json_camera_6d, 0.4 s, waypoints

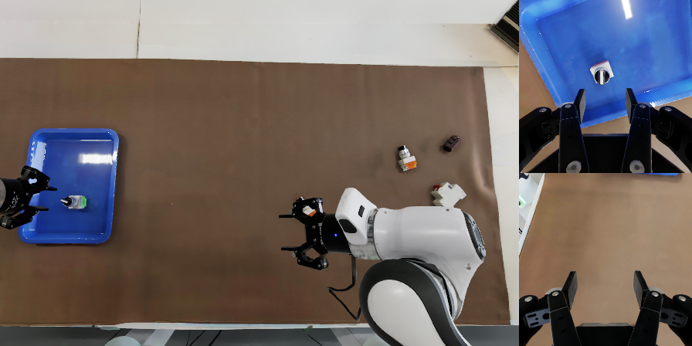R 56 131 637, -72 13 69, -6 -99 13, 66. L -525 63 708, -2 12 99, 33 -94 12, 48. Camera 875, 2 -14 -99
{"right": {"position": [0.056, 0.131, 0.637], "rotation": [-0.695, -0.054, -0.717, -0.058, -0.990, 0.131], "gripper": 0.066}, "left": {"position": [-0.525, 0.063, 0.708], "rotation": [-0.945, -0.326, 0.019, 0.326, -0.938, 0.122], "gripper": 0.048}}

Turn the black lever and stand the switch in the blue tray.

{"right": {"position": [0.056, 0.131, 0.637], "rotation": [-0.695, -0.055, -0.717, -0.058, -0.989, 0.132], "gripper": 0.066}, "left": {"position": [-0.523, 0.068, 0.703], "rotation": [-0.946, -0.324, 0.028, 0.325, -0.936, 0.137], "gripper": 0.048}}
